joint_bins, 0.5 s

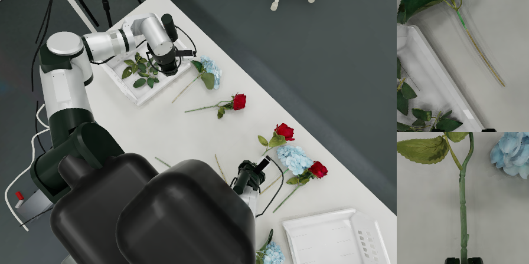R joints -13 -18 29 -100 13 52 -51, 347 -132 81, 62 5 -78, 9 -100 0, 4. L joints -43 76 -38 -82 81 66 109, 373 414 196, 8 -6 -99, -56 -83 0, 24. Camera 153 20 1056, 13 13 -98, 72 -69 0

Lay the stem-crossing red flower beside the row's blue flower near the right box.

124 129 131 146 143 124 158 0 128 128 128 128 128 128 128 70
